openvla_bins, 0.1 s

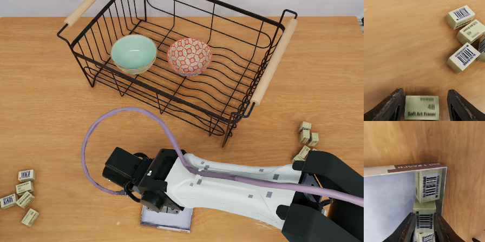R -28 135 716, 4 12 99, 12 -99 11, 19. L -440 199 686, 25 -28 93, 95 27 -17, 45. Camera 721, 0 -49 -87

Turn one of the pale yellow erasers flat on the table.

128 128 128 128 128 128 33 127 127 122 127 127 125 124
